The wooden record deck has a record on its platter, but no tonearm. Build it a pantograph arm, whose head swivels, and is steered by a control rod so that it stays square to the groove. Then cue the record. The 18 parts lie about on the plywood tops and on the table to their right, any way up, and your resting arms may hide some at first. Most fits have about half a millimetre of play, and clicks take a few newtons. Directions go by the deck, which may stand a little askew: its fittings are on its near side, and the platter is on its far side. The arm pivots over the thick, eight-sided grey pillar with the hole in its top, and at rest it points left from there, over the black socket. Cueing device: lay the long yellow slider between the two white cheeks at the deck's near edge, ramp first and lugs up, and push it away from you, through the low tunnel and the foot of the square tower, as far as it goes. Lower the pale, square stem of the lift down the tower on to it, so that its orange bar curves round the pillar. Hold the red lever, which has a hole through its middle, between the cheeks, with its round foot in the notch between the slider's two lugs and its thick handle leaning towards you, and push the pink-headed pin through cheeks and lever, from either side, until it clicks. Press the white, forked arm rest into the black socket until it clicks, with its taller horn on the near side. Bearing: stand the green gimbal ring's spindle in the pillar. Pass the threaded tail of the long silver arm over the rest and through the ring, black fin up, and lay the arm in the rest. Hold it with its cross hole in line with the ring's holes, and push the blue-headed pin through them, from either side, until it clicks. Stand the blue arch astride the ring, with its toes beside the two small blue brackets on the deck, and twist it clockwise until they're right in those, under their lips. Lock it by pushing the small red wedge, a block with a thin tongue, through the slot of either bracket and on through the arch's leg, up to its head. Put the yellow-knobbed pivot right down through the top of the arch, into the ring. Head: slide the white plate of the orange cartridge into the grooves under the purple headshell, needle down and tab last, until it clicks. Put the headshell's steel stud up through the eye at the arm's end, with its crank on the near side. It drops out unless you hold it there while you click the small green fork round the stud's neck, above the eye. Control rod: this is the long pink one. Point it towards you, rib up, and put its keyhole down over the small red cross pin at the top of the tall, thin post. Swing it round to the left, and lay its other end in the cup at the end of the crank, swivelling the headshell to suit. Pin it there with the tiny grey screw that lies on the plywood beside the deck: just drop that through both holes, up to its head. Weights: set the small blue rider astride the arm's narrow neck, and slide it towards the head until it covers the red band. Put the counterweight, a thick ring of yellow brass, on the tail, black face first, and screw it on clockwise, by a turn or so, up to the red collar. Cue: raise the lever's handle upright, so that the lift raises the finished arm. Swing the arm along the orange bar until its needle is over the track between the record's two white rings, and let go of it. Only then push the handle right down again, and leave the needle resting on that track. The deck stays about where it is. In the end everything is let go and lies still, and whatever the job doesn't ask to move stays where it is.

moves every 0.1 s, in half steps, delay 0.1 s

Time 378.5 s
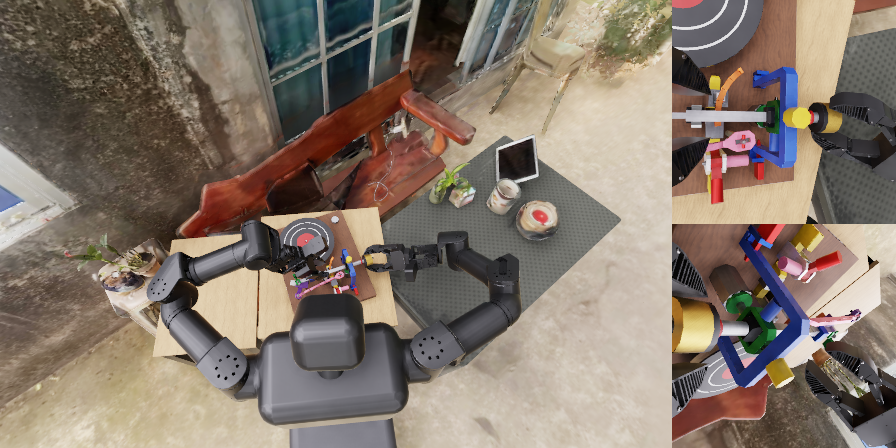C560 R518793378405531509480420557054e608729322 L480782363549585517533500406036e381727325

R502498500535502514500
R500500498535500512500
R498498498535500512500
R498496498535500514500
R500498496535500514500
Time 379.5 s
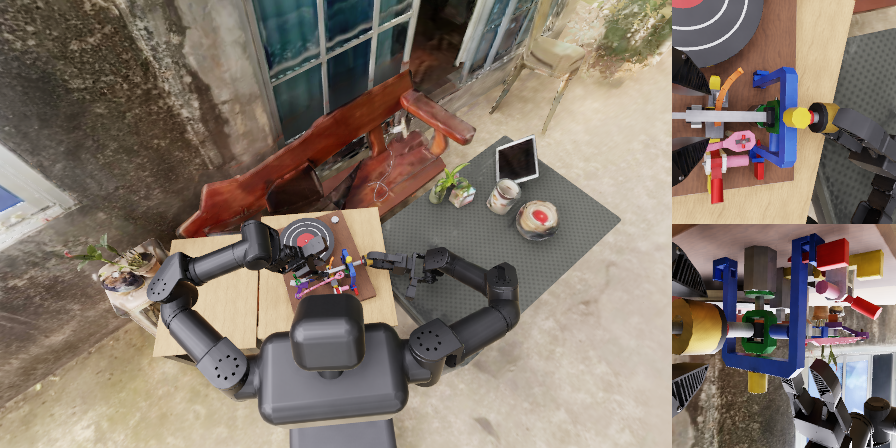C560 R518792379402497520501400494054e609735319 L480782363549585517533500406036e381727325

R497500494535498514500
R499504494535498512500
R500504498519500506500
R498504498
hold
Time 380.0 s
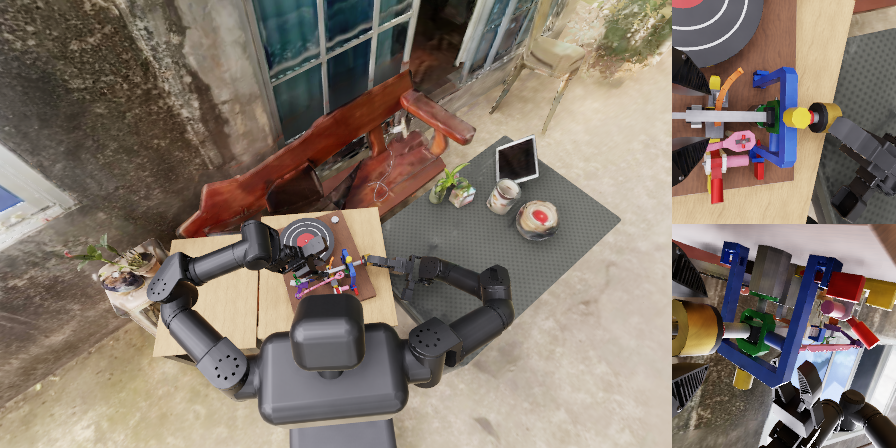C560 R518792378403484517510405469054e607739320 L480782363549585517533500406036e381727325

hold
R500500500500500500495
R500500500500500500495
R500500500500500500494
R500500498500500500494
R500500498500500500494
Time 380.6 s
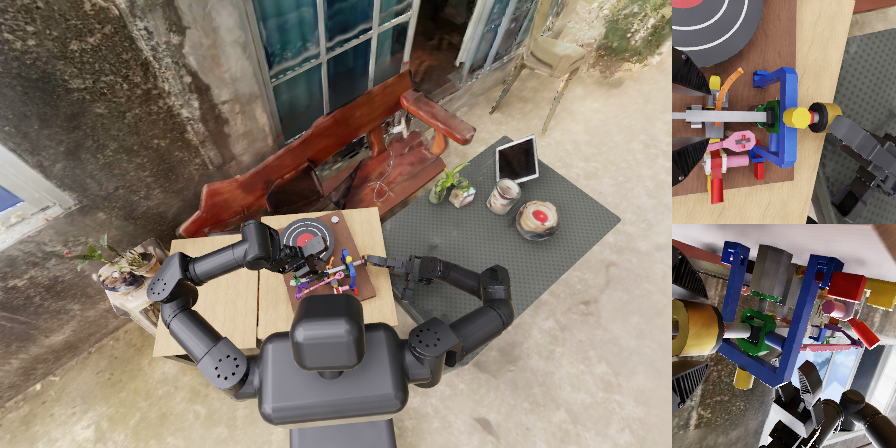C560 R518792378403484517510405469049e607739320 L480782363549585517533500406036e381727325

R500500500500500500494
R500500500500500500494
R500500498500500500494
R500498498500500500494
R500498500500500502495
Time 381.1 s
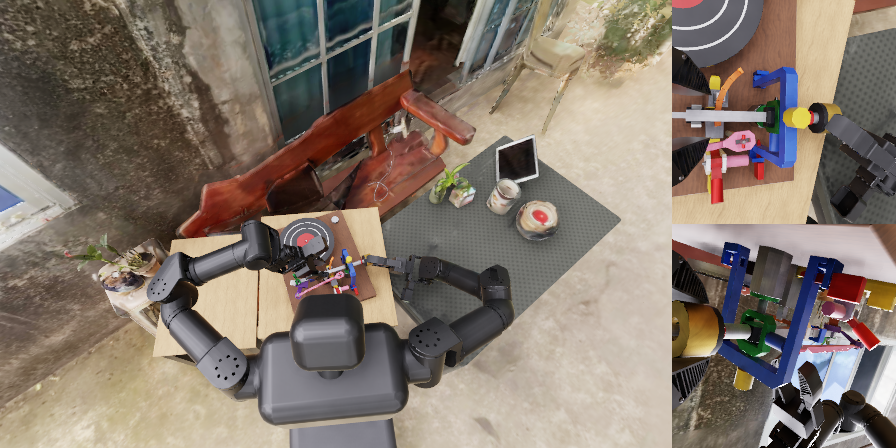C560 R518792378403484517510405469044e607739320 L480782363549585517533500406036e381727325

R500498500500500502507
R500500500488500497500
R500500500477500492500
R500498498469500489500
R500498498465500488500
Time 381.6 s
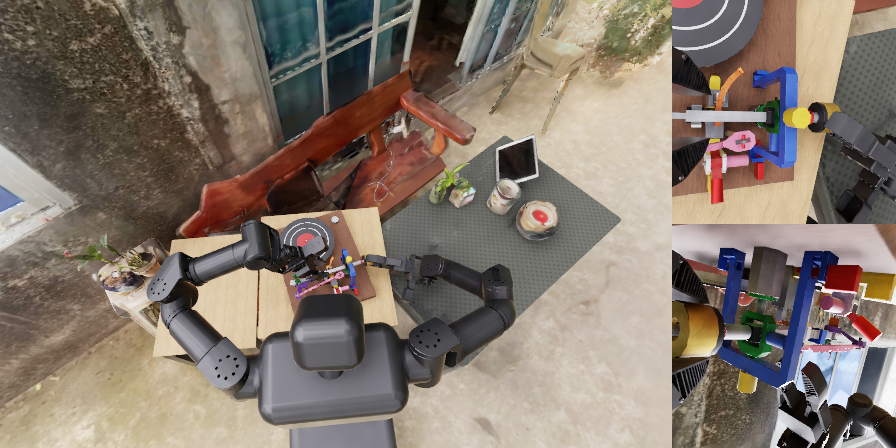C560 R518793378402490519506402480044e608738319 L480782363549585517533500406036e381727325

R500498498465498488500
R500498498465498488500
R502498498465500488500
R502500498463500488500
R502498498463500488500
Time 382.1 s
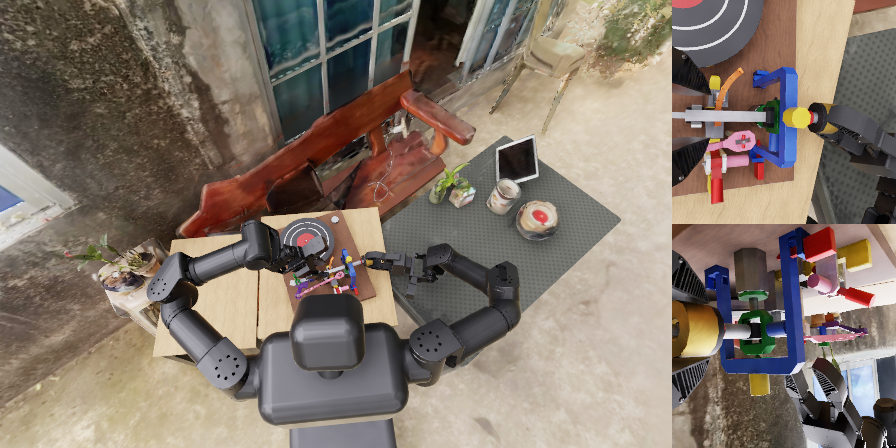C560 R518793378402507519495401513044e609733319 L480782363549585517533500406036e381727325

R502498498465500488500
R502498498465498488500
R502498500463498488500
R500498500463500488500
R500496500465500488500
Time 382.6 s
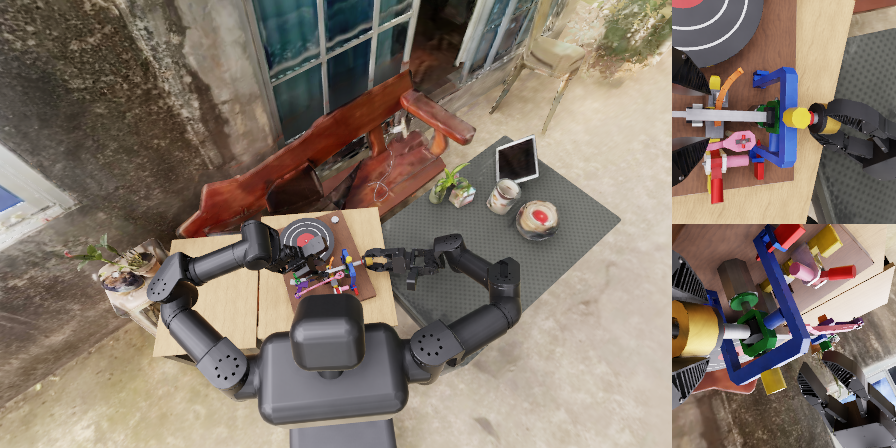C560 R518794378404525513484413546044e609730321 L480782363549585517533500406036e381727325

R500496498465500488500
R500496500465500488500
R498496500465500488500
R498498500465500488500
R498496498465500488500
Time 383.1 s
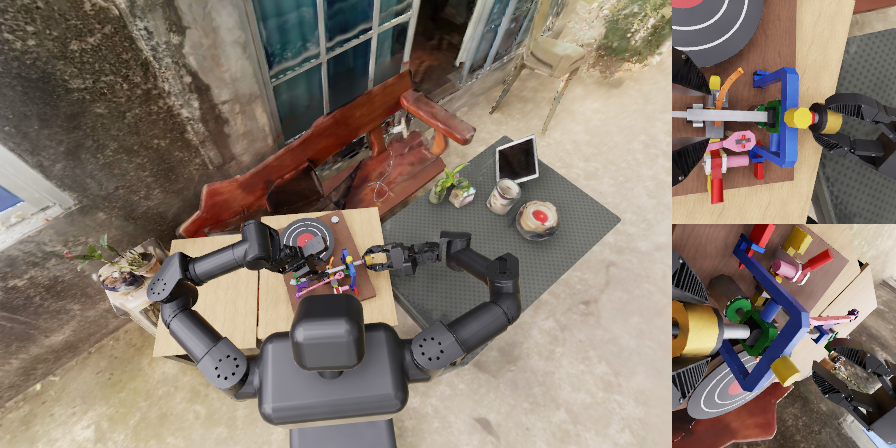C560 R518794377408539503475435572044e608728323 L480782363549585517533500406036e381727325

R498496498463500488500
R498496500463500488500
R498496500465500490500
R498496500465500488500
R498496500465500488500
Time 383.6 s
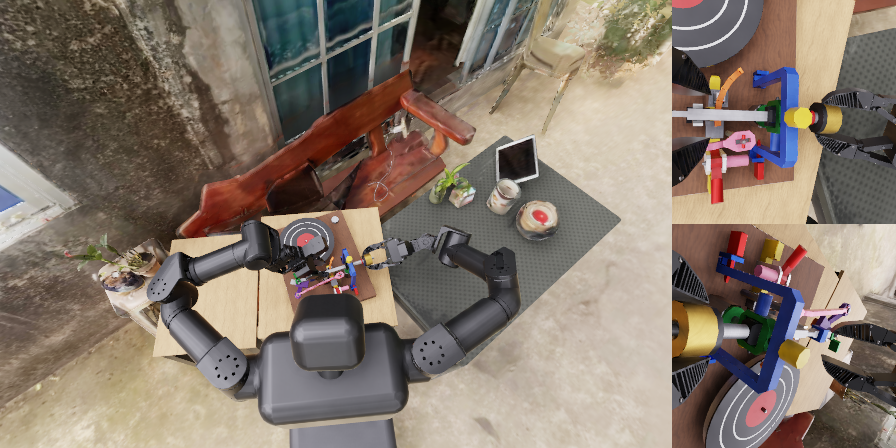C560 R518794377413548486469470590044e606724326 L480782363549585517533500406036e381727325

R498496500465500488500
R498496500465500488500
R498496500465500488500
R498496500465500488500
R500496502465500488500
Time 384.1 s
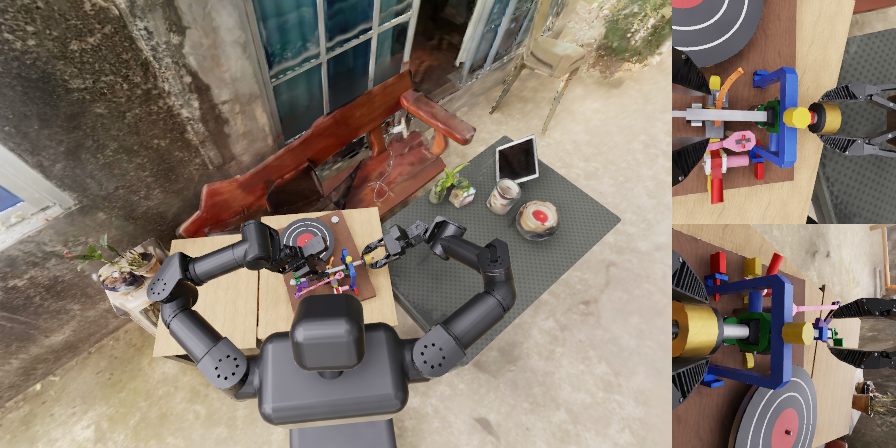C560 R518794376418550471468501595044e603722330 L480782363549585517533500406036e381727325

R500496502465500488500
R498496502465500488500
R500496502465500486500
R500496504465500486500
R500496504465500488500
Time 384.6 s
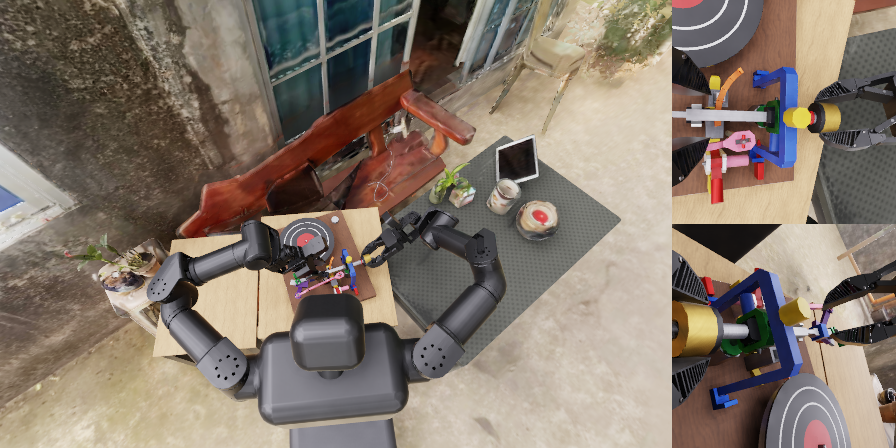C560 R518794375424547455470536588044e596720337 L480782363549585517533500406036e381727325

R500498502465500488500
R500500502463500488500
R500498502463500488500
R500498502463500486500
R500500502481500492500
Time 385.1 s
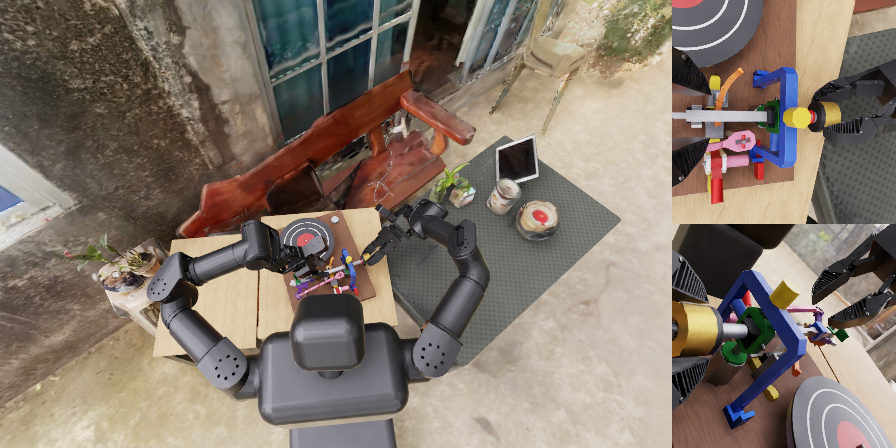C560 R518794375429537440475567570044e586721344 L480782363549585517533500406036e381727325

hold
hold
hold
hold
R500498502500502502514
R500498500500502502511
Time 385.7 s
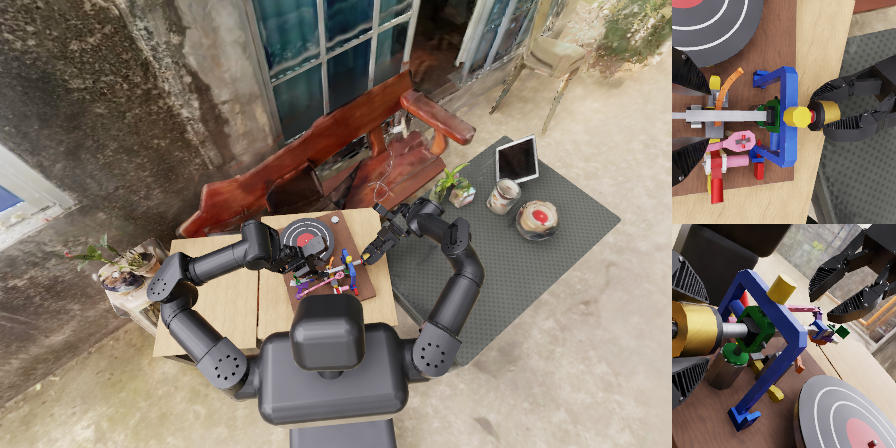C560 R518793375430535438477571567045e583722346 L480782363549585517533500406036e381727325

R502500500500500500509
hold
hold
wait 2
R498502498516500504500
R500502500531500509500
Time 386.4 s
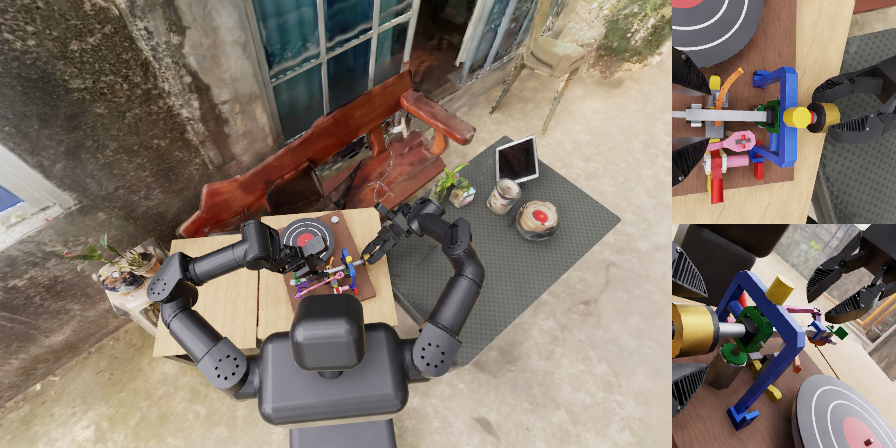C560 R518794376429536439477569568054e584722345 L480782363549585517533500406036e381727325

R502496500535500514500
R498496498535498514500
R498498498535500514500
R498496500537500514500
R500496498537500514500
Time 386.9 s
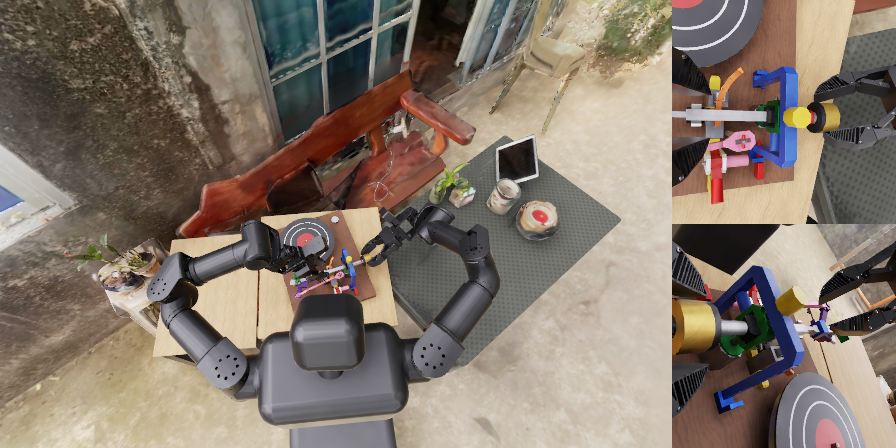C560 R518794376425547454470538587054e595721338 L480782363549585517533500406036e381727325

R498496498537500514500
R498498498535500514500
R498498498535500514500
R498498498535500514500
R498498498535500514500
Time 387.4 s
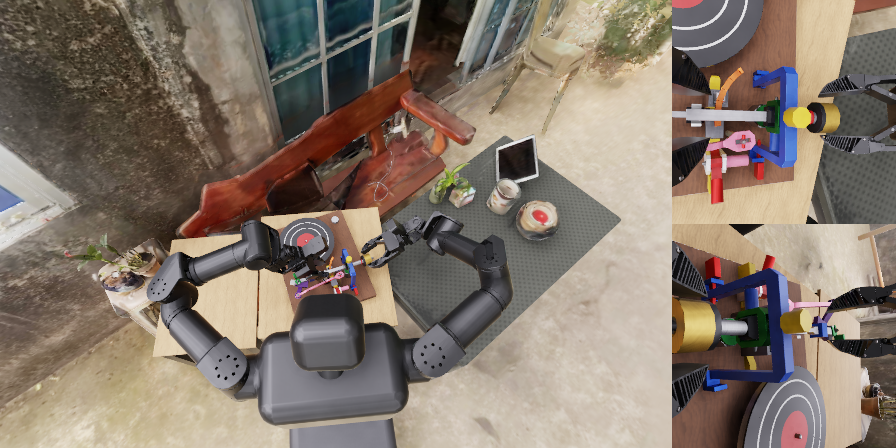C560 R518794377419550469467506594054e602722332 L480782363549585517533500406036e381727325

R498498498535500514500
R500500498535500514500
R500500498535500514500
R500500498535500512500
R500498500535502512500
